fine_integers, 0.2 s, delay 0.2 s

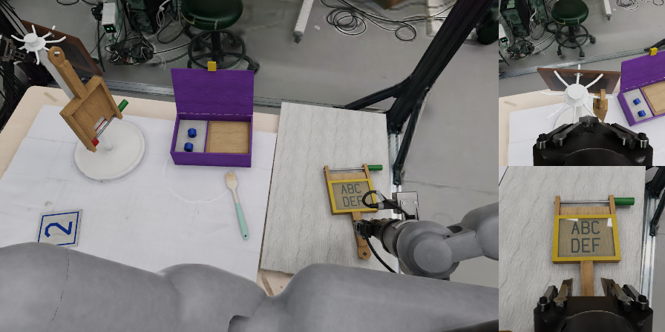R 310 -78 59, 43 9 -90, 20 -98 0, 42. L 409 653 415, 51 -8 -86, -17 -98 -1, 0. Camera 6 173 872, 46 7 -88, 15 -99 0
31050,-7844,5883,-30002,-3041,-7007,4161,40922,65345,41518,29773,-2626,8303,0

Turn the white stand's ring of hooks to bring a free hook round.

31045,-7828,5881,-29993,-3040,-7014,4244,42878,62501,41182,30022,-1947,7847,0
